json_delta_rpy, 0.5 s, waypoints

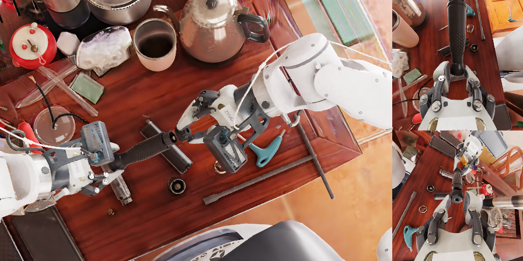R 341 -37 174, 6 86 -51, 83 24 50, 29. L 351 98 97, -6 -79 -61, -100 7 0, 32. Camera 135 32 1205, 19 -8 -98, -38 -92 0

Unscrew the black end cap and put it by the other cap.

{"right": {"position": {"x": -3.4, "y": -1.2, "z": 0.8}, "rotation": {"roll": -6.0, "pitch": 0.1, "yaw": 0.7}, "grip": 0.13}, "left": {"position": {"x": 5.8, "y": 19.1, "z": -1.7}, "rotation": {"roll": 2.4, "pitch": -2.1, "yaw": -7.4}, "grip": 0.13}}
